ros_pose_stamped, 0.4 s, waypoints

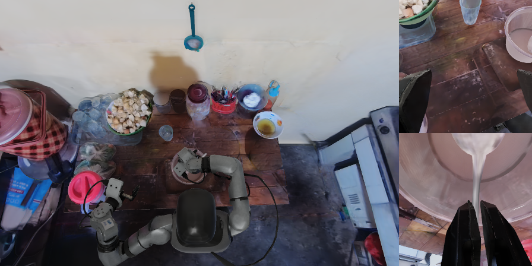R 272 14 122, 11 -20 -97, 80 60 -4, 6. L 164 282 249, 75 -28 -60, -36 -93 -1, 80. Camera 8 -3 1114, 38 -1 -92, -4 -100 -1
right_pose: {position: {x: 0.2723, y: 0.0138, z: 0.1222}, orientation: {x: 0.440, y: 0.891, z: -0.066, w: 0.092}}
right_gripper: {position: 0.0063}
left_pose: {position: {x: 0.1641, y: 0.2825, z: 0.2490}, orientation: {x: 0.880, y: -0.166, z: 0.439, w: 0.077}}
left_gripper: {position: 0.0798}

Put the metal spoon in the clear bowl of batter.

right_pose: {position: {x: 0.2830, y: 0.0095, z: 0.0966}, orientation: {x: 0.447, y: 0.869, z: -0.098, w: 0.185}}
right_gripper: {position: 0.0000}
